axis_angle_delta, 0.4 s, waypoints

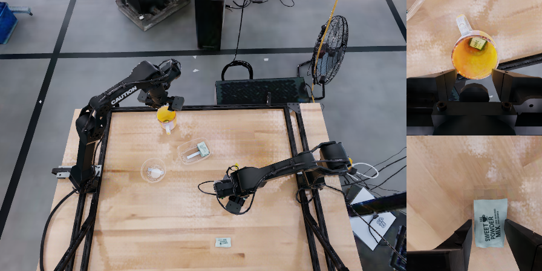R -49 -168 36, 0 -2 -100, 88 -48 1, 34. L 291 136 147, 5 -5 -100, 29 96 -4, 52. Camera -211 -28 996, 40 0 -91, -2 -100 -1

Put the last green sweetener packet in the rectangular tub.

right position: 0.0 0.0 0.0; gripper: 2.9
left position: 1.5 3.8 1.2; rotation: 0.16 0.02 -0.99 8.9; gripper: 5.2
